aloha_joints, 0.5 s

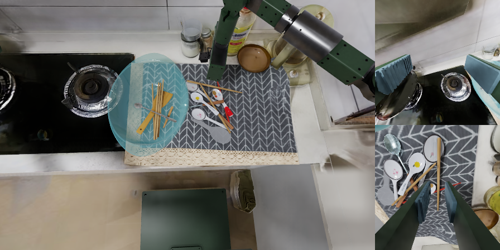R joints 6 92 -4 -45 97 91 -32, 589 -100 103, 0 1 -100, 98 -21 0, 23. L joints -5 58 -50 -134 -51 125 -47, 458 377 419, 93 2 -36, -10 -95 -31, 86. Camera 226 19 682, 29 -4 -96, -3 -100 3
[-0.095, 1.011, -0.871, -2.343, -0.891, 2.176, -0.821, 1.00, 0.107, 1.599, -0.065, -0.778, 1.701, 1.594, -0.553, 0.26]

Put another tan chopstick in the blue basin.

[-0.095, 1.011, -0.871, -2.343, -0.891, 2.176, -0.821, 1.00, -0.010, 1.572, -0.096, -0.826, 1.662, 1.452, -0.544, 0.21]
